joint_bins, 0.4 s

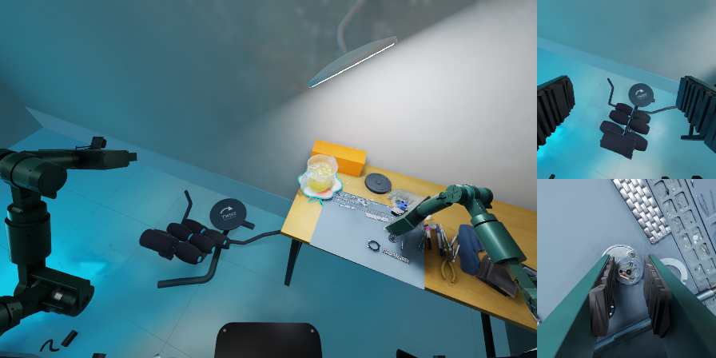R joints -88 58 103 -80 39 80 -38, 496 -477 19, 18 14 -97, 60 -80 0, 22. L joints 57 79 -85 -117 0 103 -17, 551 449 340, 74 -2 -67, -3 -100 0, 80. Torso joints 60. Base. Camera 59 1 830, 64 0 -77, 0 -100 0

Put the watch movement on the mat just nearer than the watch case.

128 124 131 114 131 142 135 43 128 128 128 128 128 128 128 255 128 128 128 128
